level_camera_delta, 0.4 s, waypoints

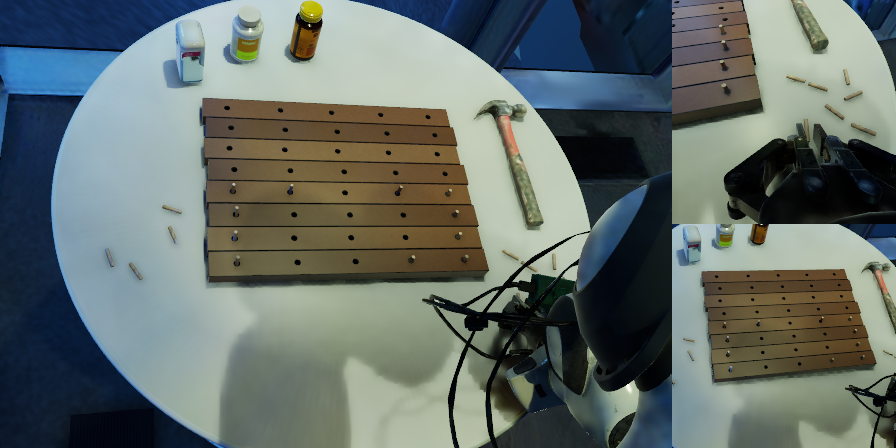R 485 835 372, 7 70 71, 99 1 -11, 18. Camera 850, 19 85 49, 98 -21 0

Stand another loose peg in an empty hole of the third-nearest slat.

R501501498499500500482
